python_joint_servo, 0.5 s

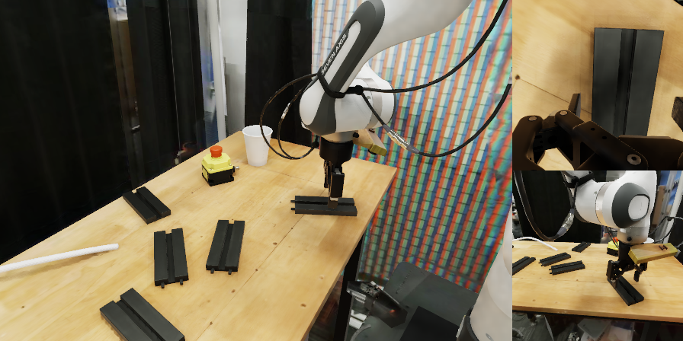R joints -5 7 -24 -144 5 151 -69, 406 -229 34, 1 0 -100, -59 81 0, 88. Camera 66 455 508, 57 -67 -47, -76 -65 0
arm.servo_j([-0.084, 0.117, -0.419, -2.521, 0.091, 2.631, -1.197])
arm.gripper.move(0.088)

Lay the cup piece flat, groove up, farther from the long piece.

arm.servo_j([-0.093, 0.193, -0.397, -2.510, 0.140, 2.682, -1.227])
arm.gripper.move(0.048)
